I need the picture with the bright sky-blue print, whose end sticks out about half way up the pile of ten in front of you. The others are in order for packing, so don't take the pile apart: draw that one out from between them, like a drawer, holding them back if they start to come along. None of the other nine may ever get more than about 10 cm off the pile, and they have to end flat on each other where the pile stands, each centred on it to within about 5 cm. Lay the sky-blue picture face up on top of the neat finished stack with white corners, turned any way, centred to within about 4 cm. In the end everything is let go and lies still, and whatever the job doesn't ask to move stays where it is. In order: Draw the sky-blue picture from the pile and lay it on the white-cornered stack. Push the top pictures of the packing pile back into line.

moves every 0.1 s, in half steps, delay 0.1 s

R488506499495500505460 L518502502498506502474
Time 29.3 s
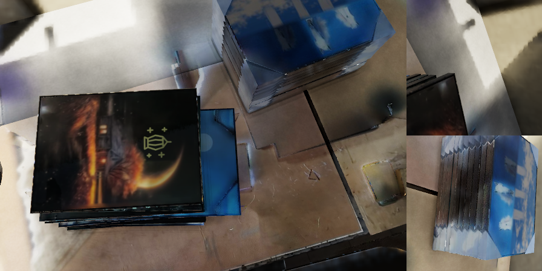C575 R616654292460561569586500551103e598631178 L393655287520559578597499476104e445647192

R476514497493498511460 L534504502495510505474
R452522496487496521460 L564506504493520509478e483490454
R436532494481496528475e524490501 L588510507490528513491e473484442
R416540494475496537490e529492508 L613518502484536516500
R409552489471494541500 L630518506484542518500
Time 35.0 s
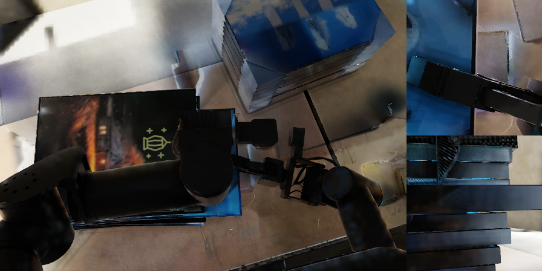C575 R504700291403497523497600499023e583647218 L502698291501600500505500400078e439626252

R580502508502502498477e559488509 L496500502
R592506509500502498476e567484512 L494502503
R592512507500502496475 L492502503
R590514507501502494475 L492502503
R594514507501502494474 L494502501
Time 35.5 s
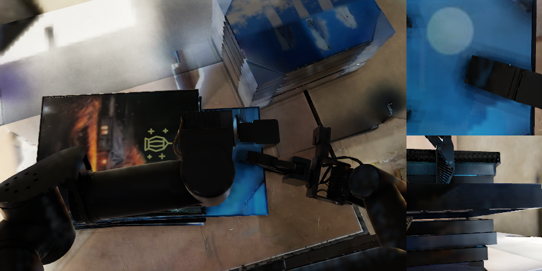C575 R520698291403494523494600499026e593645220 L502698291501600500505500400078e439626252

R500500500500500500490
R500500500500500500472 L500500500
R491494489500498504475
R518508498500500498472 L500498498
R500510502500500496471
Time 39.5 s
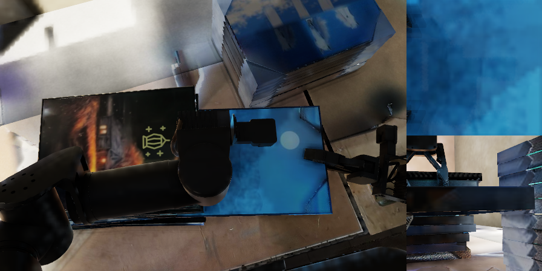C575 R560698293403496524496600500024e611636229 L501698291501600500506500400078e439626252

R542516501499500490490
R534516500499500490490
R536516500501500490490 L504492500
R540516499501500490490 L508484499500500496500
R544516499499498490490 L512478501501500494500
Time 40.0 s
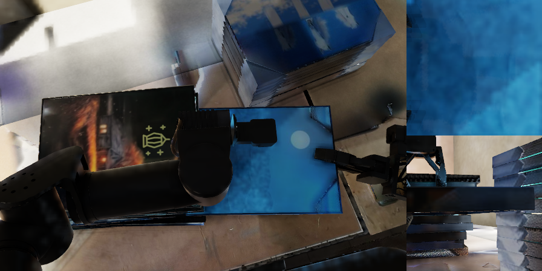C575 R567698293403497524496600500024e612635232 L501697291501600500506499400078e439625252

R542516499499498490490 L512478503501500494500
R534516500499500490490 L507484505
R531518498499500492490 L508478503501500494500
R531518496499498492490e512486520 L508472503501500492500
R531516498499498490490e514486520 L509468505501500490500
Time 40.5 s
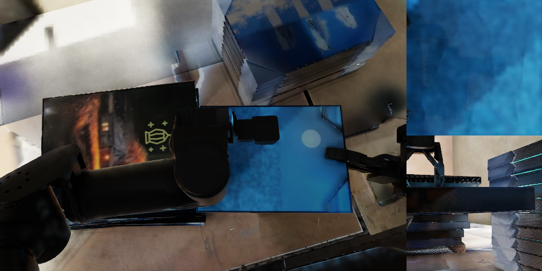C575 R573699294403497525497600500023e613634235 L503693291505600499506499400078e437624252

R533516496499498490490 L510466503501500492500
R533516494499498490490 L510466503501500492500
R533516494499498490490 L510466503501502492500
R527510497499498494476 L507470505501500492500
R525508497499498494475 L507470505503500492500
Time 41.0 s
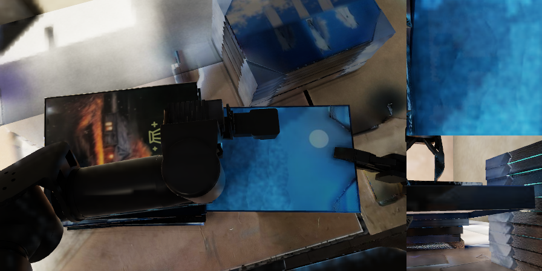C575 R578699294403498524499600500025e614632239 L505686291512599499506499400078e435623253

R523506497499500494475 L506468503503500490500
R525504495499500492475 L506466503501502490500
R527502495499498492490 L504468500501502490500
R527502495499498494490 L504468500501500490500
R525504495499500494490 L504468498499500490500e484488502
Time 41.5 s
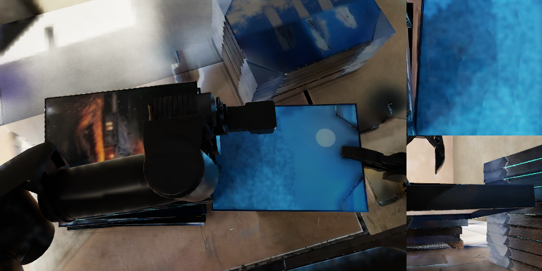C575 R582698294403499524499600500026e615630240 L505678291519598500505499400078e431622252

R523502495499500494490 L506468501501500490500e485486504
R523506495499498492490 L503468508505500493500
R521504492499498490476e525482495 L491476505
R519498492499498490480e534478482 L482480502502498498500
R519500478495494487480 L476480501502496498500
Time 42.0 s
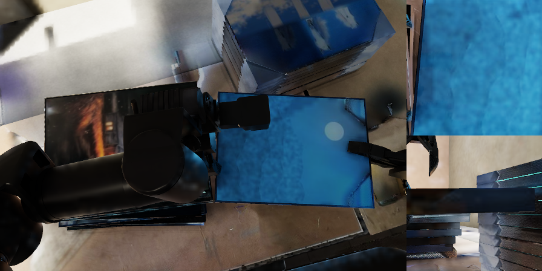C575 R584693296404496526497600502020e618628240 L505673291525597500506499400078e427620251

R518498484495496489480 L476480501
R520494488499498490490 L475482503502496498500
R519496492499498490490 L476484501
R520496488497498490490 L476482501502496498500
R519500492497498490490 L480486500
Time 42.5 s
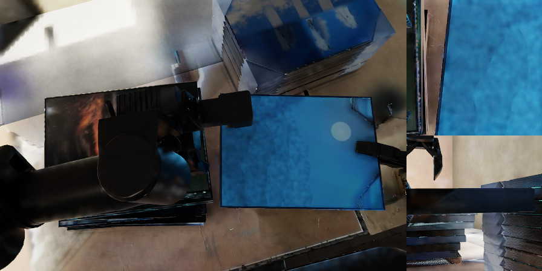C575 R586687295403497525497600501020e624624235 L498669291526597502509500400078e422618249

R519498490499498490490 L480488500502498498500
R517494492499498490490 L476490499
R517492492499498490490 L474490499502498498500e471486486
R517494492499498488490 L472490499e471486486
R519494492497498488490e526470489 L471486503504496498500
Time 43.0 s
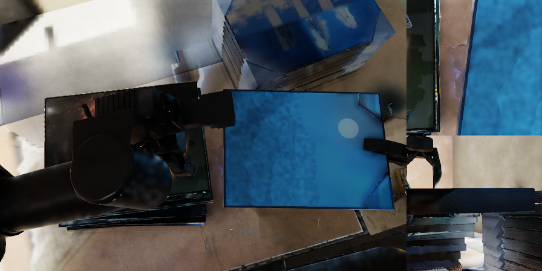C575 R587680295403497524497600501020e629620231 L492667290526596504511501401078e416617245

R519492492497498490490e525470491 L474488501
R517496490499498488490 L474490499502498498500
R515498490499498488490 L474490499502498498500
R517496494499498490490 L474492497500496498500
R517498496497498490490 L474492497
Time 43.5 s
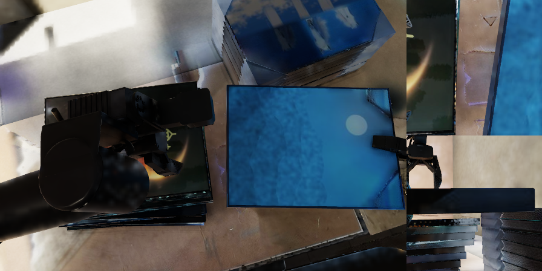C575 R589673294403497524497600501020e634615229 L484665290527596506514502401078e410615240

R517498496497500490490 L474490499502498500500
R517498494499500488490 L474490499
R517498494499498488490 L474490499502498498500
R517498494499498490490 L472490499
R515496496499498490490 L472492499502496498500
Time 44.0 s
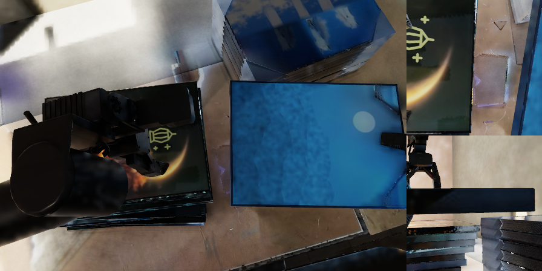C575 R590667294403497525497600500020e636610227 L477663290527596507516503401078e406614235

R515500496499498488490 L474492499
R515504496499498488490 L476492497502498500500e482486482
R513508495499500490490 L476490499502498500500e482486484
R513510495499500490490 L476488501502498498500
R513512495499498490490 L480490502502498498500
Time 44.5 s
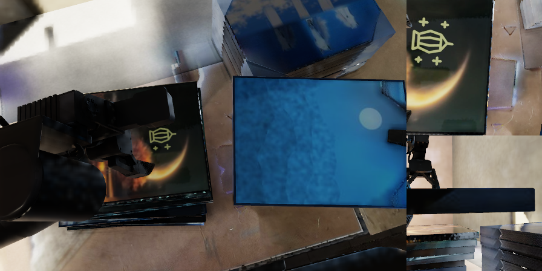C575 R591663294403497525497600500020e638607226 L471661289527596509519504402078e401612230

R512512497499498488490 L482494500
R510510497499498490490 L486494500502498500500
R512512497499498490490 L486494500
R512514497499500490490 L488494499
R510514497499500490490 L488494499502498498500
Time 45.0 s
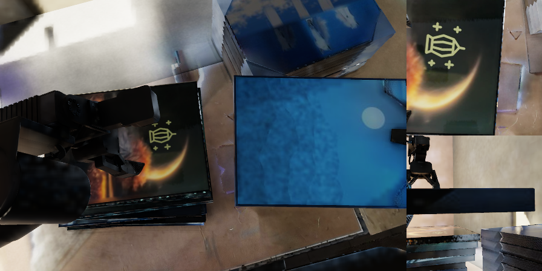C575 R592661294403497524497600500020e639606225 L466660289527596510521504402078e399611226

R510514497499498488490 L490494501
R510516497499498488490 L492496499
R510516497501498490490 L496498500
R510520497499500490490 L496496502
R510520497499500490490 L496496502
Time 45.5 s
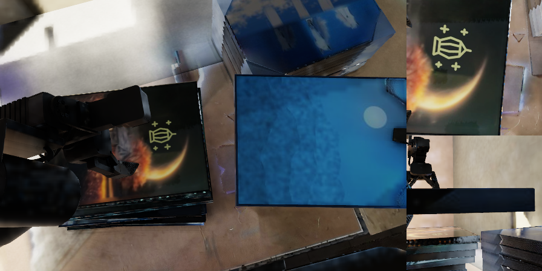C575 R592660294403497524497600500020e640605225 L464659289528595511522505403078e398610223

R510520497499498490490 L494496501
R508520497499498490490 L494496499
R506510501501500492490 L494496501
R504508500 L494496501502498500500
R502504498 L494496501
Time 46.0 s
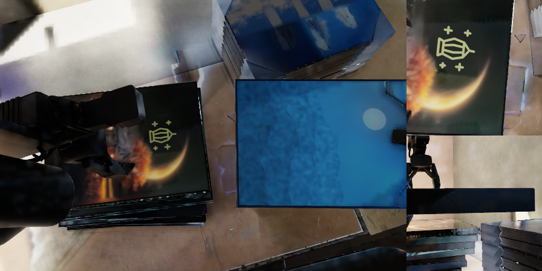C575 R593662294403501524501600500020e640604225 L462659289528595511522505403078e397610222

L494496501
L494496501
L494496501
L494496501
L496496502
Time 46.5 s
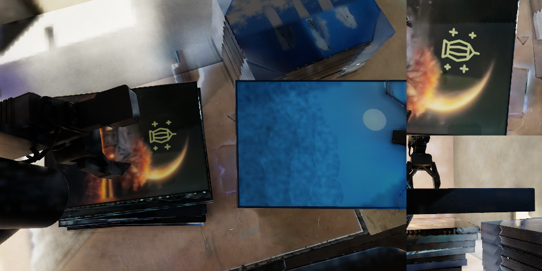C575 R593662294403502524502600500020e640604225 L460658289528595512523505403078e396609221

hold
hold
hold
R497498512500508500490
R491498523500514502490
R485496539500528504490
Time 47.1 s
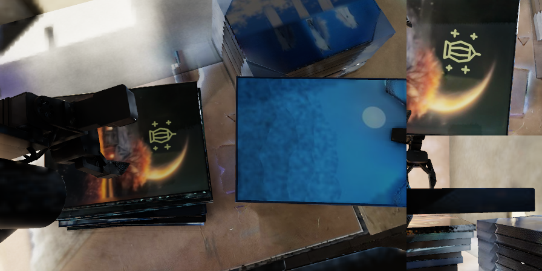C575 R593663295403503526503600500020e640604224 L459658289528595512523505403078e396609220

R480498550500538502490
R477496560502548504490
R473496571502554504490
R471492573502558504490
R471488575503558504490e413582407
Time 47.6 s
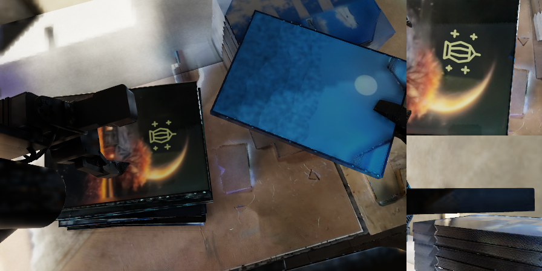C575 R587663313423503563503600499020e632615207 L459658289528595512523505403078e396609220

R467486575503558506490e392588424
R466482581505558507490
R462482580507556507490
R459490576505554507490
R462498562505542509490
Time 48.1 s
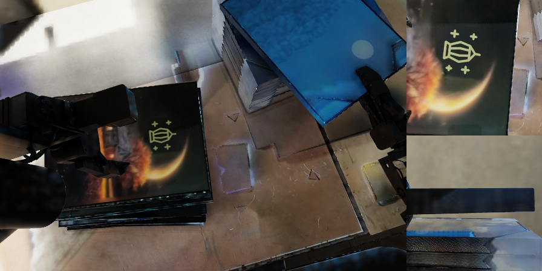C575 R582664331462502592503600499020e608633191 L459658289528595512523505403078e396609220

R465504552505532507490
R475524541502516502490e479520540
R476536533e521508545
R481532520
R485524508
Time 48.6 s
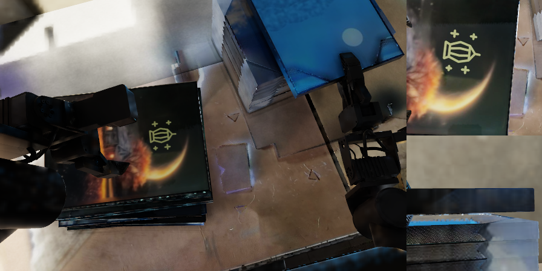C575 R577670343486500599500600500020e593642198 L459658289528595512523505403078e396609220

R492510503
R494500503e513498508
R494496503e513498506
R492494501
R492494501
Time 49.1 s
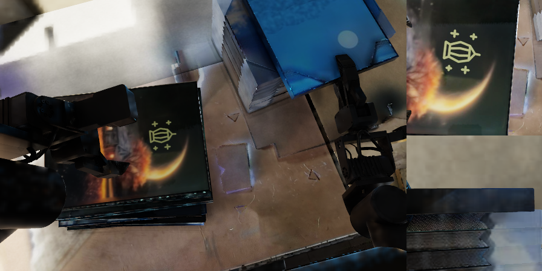C575 R576673344485500599500600500020e595642200 L459658289528595512523505403078e396609220

R492496501
R494498501
R498496502
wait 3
R500498500500500500532
R500498500500500500532
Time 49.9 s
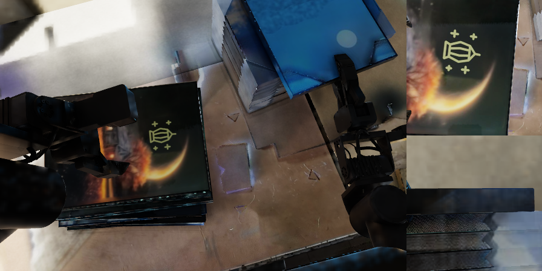C575 R575672344485499599500600501022e595642200 L459658289528595512523505403078e396609220

R500502500500500500527
R502510498498500500510
R502510498
R500506498
R500506498
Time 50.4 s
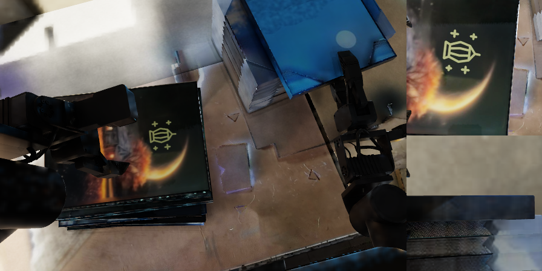C575 R575671344485498599500600502050e595642200 L459658289528595512523505403078e396609220

R500504498
R502504484
R504502470
R508502447
R513500427e531468443
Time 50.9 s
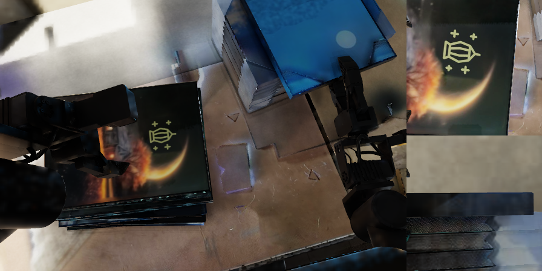C575 R575672340485499599500600501050e596641196 L459658289528595512523505403078e396609220

R516504417e536460438
R508506414
R506506434
R510506453
R507500479
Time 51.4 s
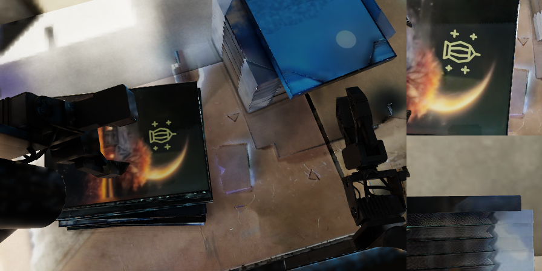C575 R578672322484499599500600501050e601634184 L459658289528595512523505403078e396609220

R505500493e512492497
Re512496503
hold
hold
hold
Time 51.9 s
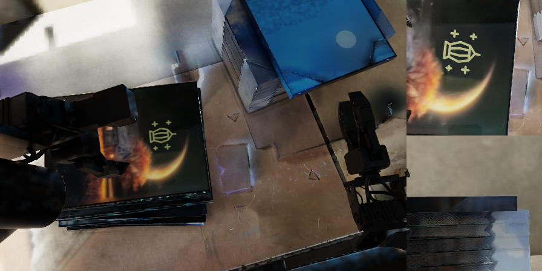C575 R579672321485499599500600501050e602632182 L459658289528595512523505403078e396609220

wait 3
L500504516500500500486
L500508532500502500486
L497514562500504504475
L496518586501506506482
L494520612501508506474
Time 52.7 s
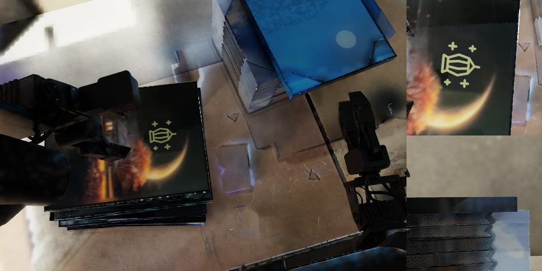C575 R579672321485499599500600501050e602632182 L459661297526596511520505402058e399610226

L495522626501508508481
L494524636503508508476
L498524635503510508484
L494526634501508508490
L496526634501508508500
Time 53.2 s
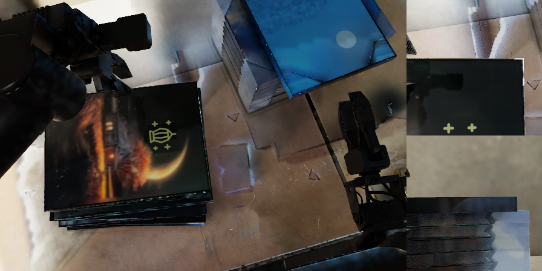C575 R579672321485499599500600501050e602632182 L457668329520597509511507401027e411610245

L497546604501506506500
L499566572501504506500
L501590528
L504598502
L502600486
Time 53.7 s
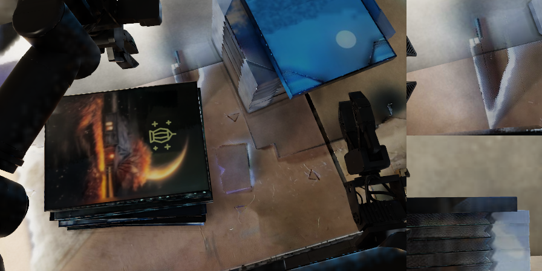C575 R579672321485499599500600501050e602632182 L457684349516598511506510401025e426610258

L500594482
L502564470
L503540456
L499518460
L494510465
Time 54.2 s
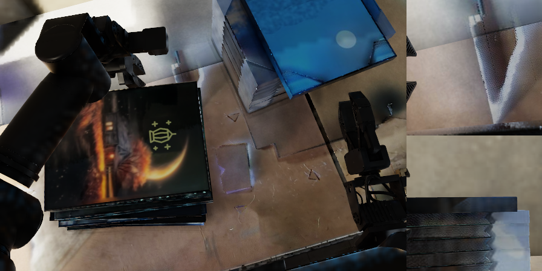C575 R579672321485499599500600501050e602632182 L458700342517598510506509401025e428616255

L495502471
L498504469
L496506469e487516474
L496506469e487516474
L499508478
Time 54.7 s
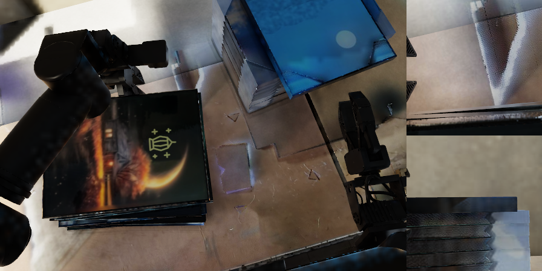C575 R579672321485499599500600501050e602632182 L458700337516598510506510401024e423619250

L498506486
L497508490
L497508490
L497508492
L497508492
L497508492
L495508491
L495502505
L494494519
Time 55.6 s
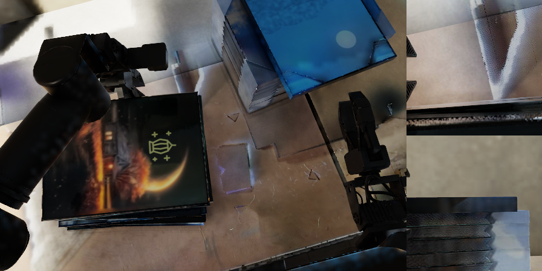C575 R579672321485499599500600501050e602632182 L458700335516598510506510401024e422619249

L496460530
L500428534
L499394526
L498374516
L463376506510500499500
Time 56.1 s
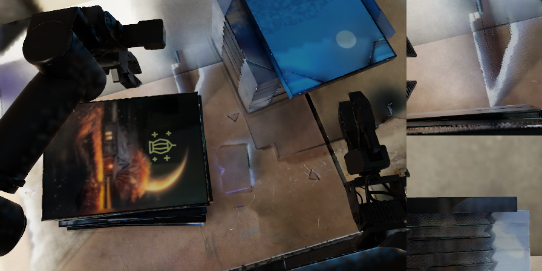C575 R579672321485499599500600501050e602632182 L458686339517598508506507400024e421614252

L432388496516500500500
L413418483516498502521
L418442480516498504521
L438466482512498503531
L453478486508498501521e472498464
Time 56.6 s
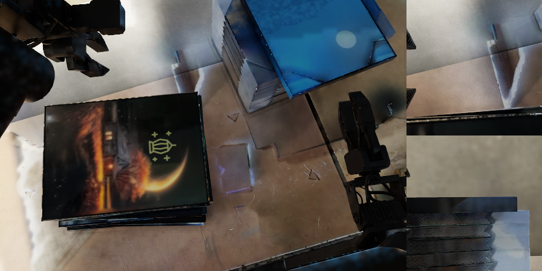C575 R579672321485499599500600501050e602632182 L443663338516597520506520402043e407607244

L477490491504500500513
L489500495500500500505
hold
hold
hold
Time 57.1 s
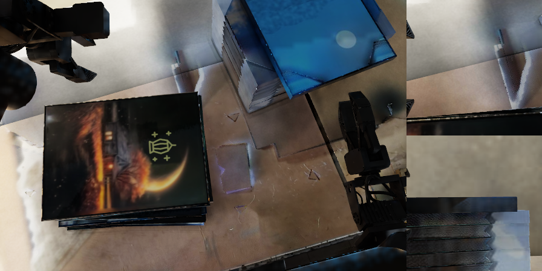C575 R579672321485499599500600501050e602632182 L439661336516596523505522403060e404607240

hold
hold
hold
hold
hold
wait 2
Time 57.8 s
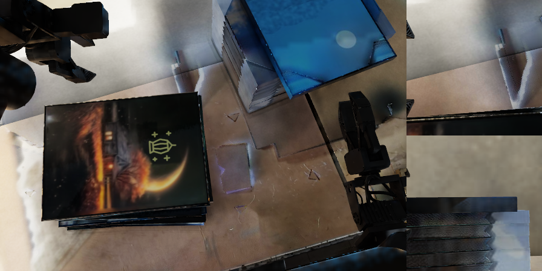C575 R579672321485499599500600501050e602632182 L439661336516596523506522403060e404607240

hold
hold
hold
hold
hold
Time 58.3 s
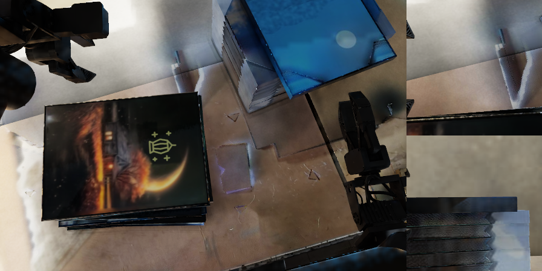C575 R579672321485499599500600501050e602632182 L439661336516596523506522403060e404607240

done
